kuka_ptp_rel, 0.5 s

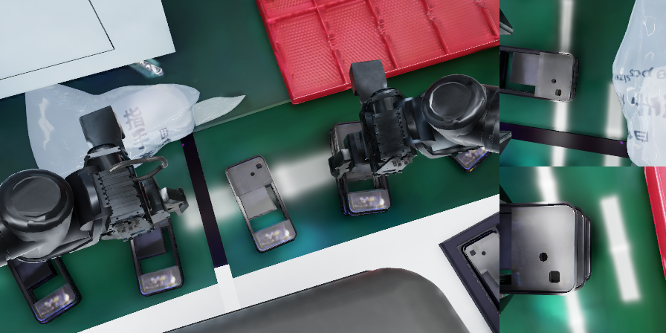R joints -39 -54 74 -94 -128 35 -59, 333 -252 42, 0 0 -100, -15 -99 0, 73. L joints -64 44 -101 -108 147 11 69, 327 113 113, 0 0 -100, 11 -99 0, 92. Camera 145 0 907, 27 -8 -96, -27 -96 0

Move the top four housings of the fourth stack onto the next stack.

R: PTP_REL {A1 -0.25, A2 1.27, A3 0.50, A4 2.44, A5 1.24, A6 0.70, A7 1.46}
R: GRIP(91.9)
L: GRIP(91.9)
